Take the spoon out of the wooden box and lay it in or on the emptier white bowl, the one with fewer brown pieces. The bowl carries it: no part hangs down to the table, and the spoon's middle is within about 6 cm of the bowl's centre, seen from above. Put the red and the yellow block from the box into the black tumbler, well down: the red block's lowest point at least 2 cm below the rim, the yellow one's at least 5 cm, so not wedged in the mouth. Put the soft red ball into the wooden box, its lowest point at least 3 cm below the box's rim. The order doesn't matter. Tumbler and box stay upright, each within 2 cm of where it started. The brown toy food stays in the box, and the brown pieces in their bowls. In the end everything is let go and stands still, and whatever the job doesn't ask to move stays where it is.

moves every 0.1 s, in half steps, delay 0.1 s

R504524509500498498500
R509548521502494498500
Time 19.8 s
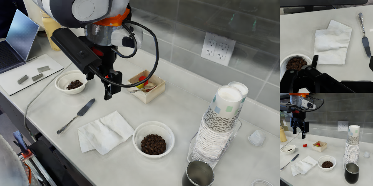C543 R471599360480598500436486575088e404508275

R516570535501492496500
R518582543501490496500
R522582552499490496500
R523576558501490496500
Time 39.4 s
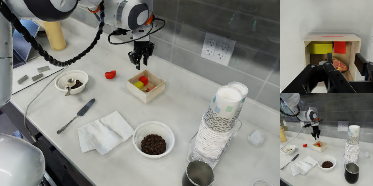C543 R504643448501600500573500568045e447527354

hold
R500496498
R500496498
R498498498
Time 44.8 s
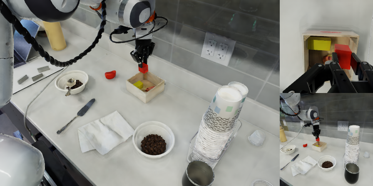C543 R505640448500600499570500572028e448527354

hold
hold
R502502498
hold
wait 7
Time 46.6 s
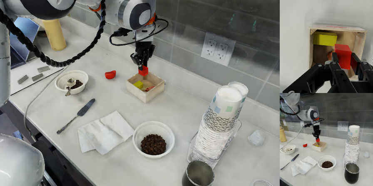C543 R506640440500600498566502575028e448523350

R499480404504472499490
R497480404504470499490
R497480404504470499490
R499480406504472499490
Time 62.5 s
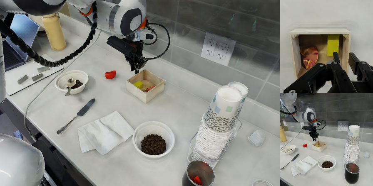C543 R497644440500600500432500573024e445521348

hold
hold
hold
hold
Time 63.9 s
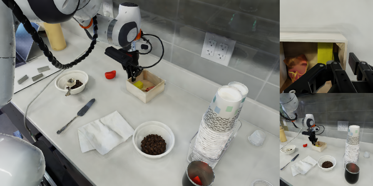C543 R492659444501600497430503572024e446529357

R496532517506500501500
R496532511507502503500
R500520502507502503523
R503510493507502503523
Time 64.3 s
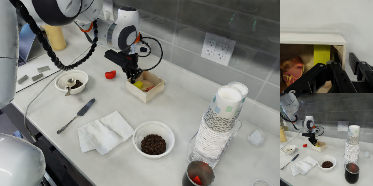C543 R492664445501600497430503571027e446531359

R500476492507502503520
R500448490507502503510
R501426485507502503500
R503408479505502503500
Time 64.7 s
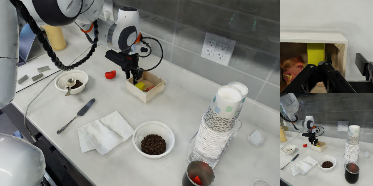C543 R493661446502600498430502572048e446530357

R517418467
R528434463501502504500
R534456461
R525476466
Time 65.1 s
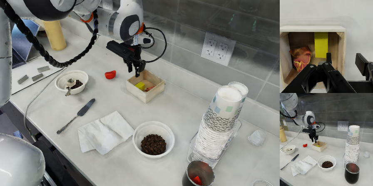C543 R496651445501600499432502573048e446526354

R522484470501498504500
R517486474
R516484478
R514480480
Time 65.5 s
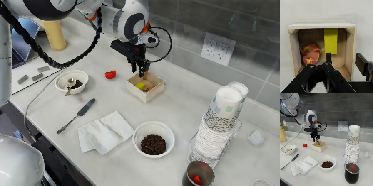C543 R500649442501600499433502574048e448525352

R514478480503498503500
R513478483
R513480485
R511482485
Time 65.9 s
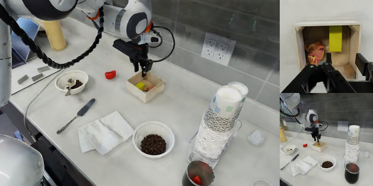C543 R503647441501600499434502575048e448525352

R505486487
R502488489
R498488490
R498488492
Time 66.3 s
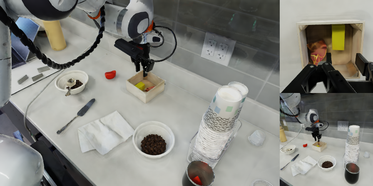C543 R504647440501600499434502575048e449525351

R498488492
R498490492
R498490492
R494494493
R491498496
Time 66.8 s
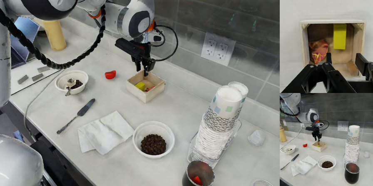C543 R505645440501600499433501574048e449524350

R489502498
R487504499
R492504500
hold
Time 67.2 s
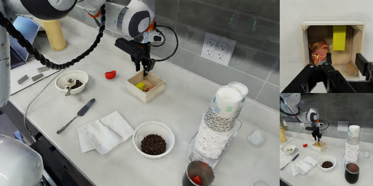C543 R504645439500600499432500574048e449524350

hold
R503500503
R503500503
R503500503
R503500503
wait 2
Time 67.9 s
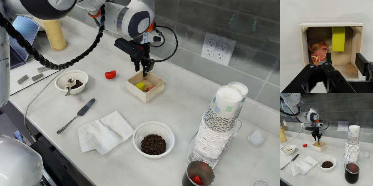C543 R504645439499600500433500574048e449523350

hold
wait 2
R500524500
R498546500500498498500
R498566500
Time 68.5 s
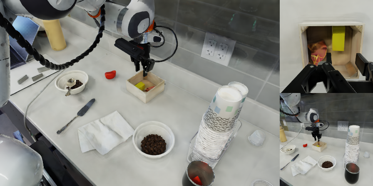C543 R504646439500600500433500574048e449524350

R500582502
R503580503
R505574505
R506564507
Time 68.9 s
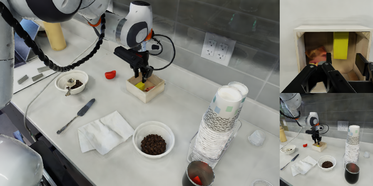C543 R503657438500600500432500573048e450527353

R505556505
R506540507
R506526507
R506514507
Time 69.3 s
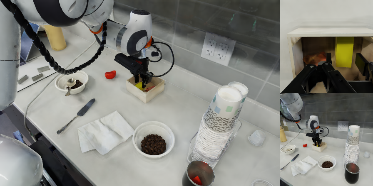C543 R503662438500600500432500573048e451529355

R504508509
R504506509
R504508509
R504506509500498500460
R506506507500498500460
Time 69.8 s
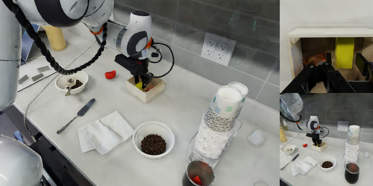C543 R503663438500600500432500573045e451530355

R504504507500500500460
R503502503500500500466
R500502502498500500471
R500502498498500500471
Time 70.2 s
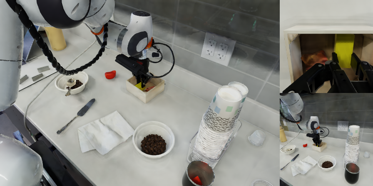C543 R504664439501600500432500573028e452531356

R499502496498500502471
R497502497
R497502495
R497502495
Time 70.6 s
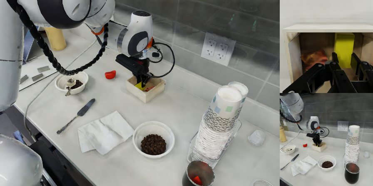C543 R504664440500600501432500573028e452531356

R497502495
R496484493
R493468489
R493448489
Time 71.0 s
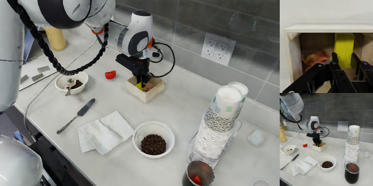C543 R503663439500600500432500573028e452531356

R494428491
R497408495
R499396496
R501394496
